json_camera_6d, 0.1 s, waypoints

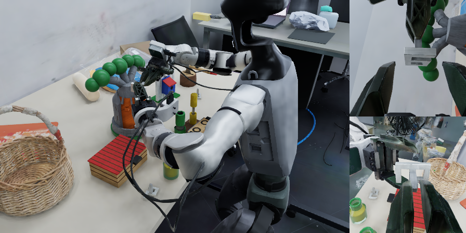R -86 -93 830, -40 60 -69, -91 -33 24, 8. L -99 -65 801, -33 -68 65, -4 70 71, 51. Camera 609, 1 -84 -55
{"right": {"position": [-0.086, -0.093, 0.830], "rotation": [0.083, -0.727, -0.681, -0.911, -0.332, 0.244], "gripper": 0.008}, "left": {"position": [-0.099, -0.065, 0.801], "rotation": [0.944, -0.205, 0.259, -0.043, 0.702, 0.711], "gripper": 0.051}}

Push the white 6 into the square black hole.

{"right": {"position": [-0.086, -0.093, 0.830], "rotation": [0.080, -0.729, -0.680, -0.914, -0.326, 0.241], "gripper": 0.000}, "left": {"position": [-0.102, -0.071, 0.804], "rotation": [0.944, -0.178, 0.277, -0.071, 0.711, 0.699], "gripper": 0.012}}
